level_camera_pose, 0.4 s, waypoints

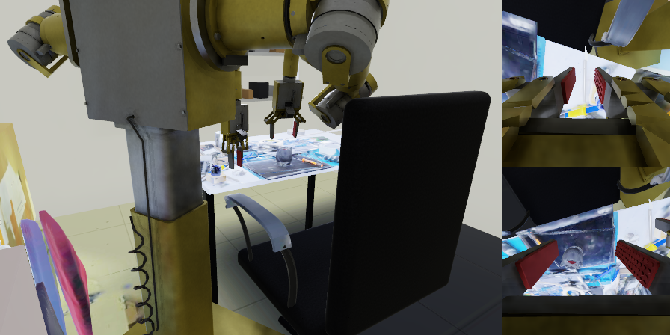R 116 235 1094, -5 98 21, -97 1 -25, 78. L -55 315 1028, 0 100 -1, -72 -1 -70, 29. Camera 384, 0 31 95, 100 0 0
R529559524495598521403501475078 L486579507500600499428499430029

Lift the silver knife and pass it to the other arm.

R529559524496598521403501475080 L486583507500600499428499430023
